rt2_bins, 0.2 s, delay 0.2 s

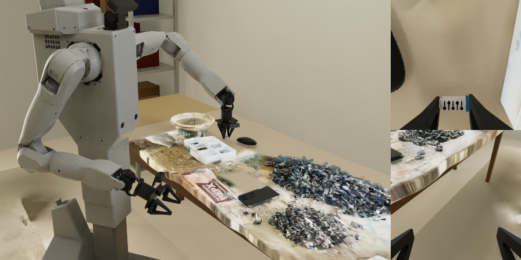R 443 -242 41, 93 3 -36, 2 -100 -2, 89. L 408 540 41, 1 1 -100, -70 -72 -1, 30. Base. Camera 1045 -1594 886, -33 88 -34, 93 36 0

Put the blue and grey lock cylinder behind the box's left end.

0 128 128 128 128 128 128 3 131 131 127 128 126 129 255 128 128 128
